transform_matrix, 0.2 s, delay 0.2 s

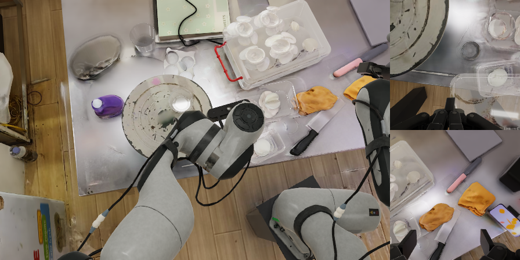R 234 -624 351, 24 -24 -94, -71 -71 0, 89. L 270 -199 194, 0 0 -100, -20 -98 0, 1. Camera 143 -4 1302, 20 -11 -97, -47 -88 0
right matrix: 0.666 -0.707 0.238 0.234 -0.665 -0.707 -0.241 -0.624 0.339 0.003 -0.941 0.351; gripper: 0.089
left matrix: 0.979 -0.203 0.002 0.270 -0.203 -0.979 0.003 -0.199 0.001 -0.003 -1.000 0.194; gripper: 0.001

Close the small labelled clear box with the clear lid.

right gripper: 0.090
left matrix: 0.998 -0.055 -0.013 0.253 -0.055 -0.998 0.000 -0.267 -0.013 0.001 -1.000 0.157; gripper: 0.000
